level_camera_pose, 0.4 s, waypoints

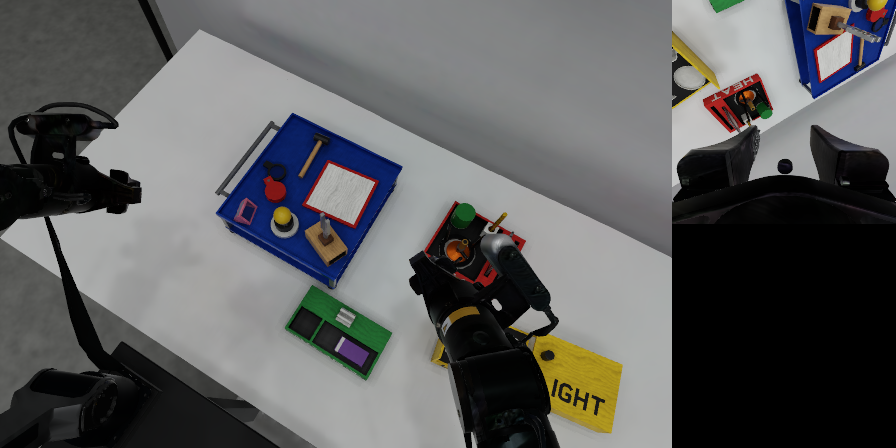R 140 543 153, 4 78 62, -62 -47 63, 49. L -308 533 287, 8 86 50, -99 1 14, 47. Camera 835, 0 92 39, 100 0 0
R535636288504578562438453563049 L423633322508586550401501514047

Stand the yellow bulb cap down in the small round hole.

R499643304508567574419462544050 L423634321509586550401502514047
